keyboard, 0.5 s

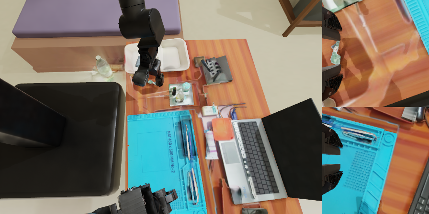R 14 590 -69, 25 97 1, -91 24 -34, 17. L -45 691 427, 0 100 -1, -95 0 30, 47. Camera 714, 0 92 39, 100 0 0

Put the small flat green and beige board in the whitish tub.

L> r22 x7
